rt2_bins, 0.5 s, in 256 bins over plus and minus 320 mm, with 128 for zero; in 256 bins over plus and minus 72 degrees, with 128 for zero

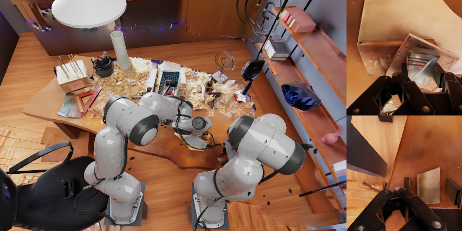R 221 -332 25, -5 43 -90, 99 11 0, 58. L 388 -167 63, 32 -10 -94, 26 96 -1, 44. Camera -171 -5 1188, 52 0 -86, 4 -100 3

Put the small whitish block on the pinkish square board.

0 128 128 128 128 128 128 87 128 128 128 128 128 128 59
